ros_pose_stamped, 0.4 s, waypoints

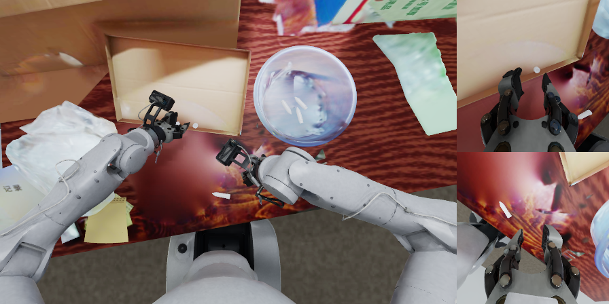R 318 -71 147, 7 26 -96, 81 -58 -10, 37. L 477 149 91, 50 -45 -74, -44 -87 23, 37. Camera 300 1 850, 10 -1 -99, 0 -100 1
right_pose: {position: {x: 0.3177, y: -0.0706, z: 0.1469}, orientation: {x: -0.884, y: -0.448, z: -0.093, w: 0.101}}
right_gripper: {position: 0.0373}
left_pose: {position: {x: 0.4767, y: 0.1493, z: 0.0908}, orientation: {x: 0.917, y: -0.177, z: 0.307, w: 0.185}}
left_gripper: {position: 0.0369}

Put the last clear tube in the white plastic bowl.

right_pose: {position: {x: 0.2399, y: 0.0160, z: 0.0802}, orientation: {x: -0.776, y: -0.631, z: -0.014, w: 0.012}}
right_gripper: {position: 0.0380}
left_pose: {position: {x: 0.4641, y: 0.1548, z: 0.1024}, orientation: {x: 0.898, y: -0.190, z: 0.350, w: 0.187}}
left_gripper: {position: 0.0378}
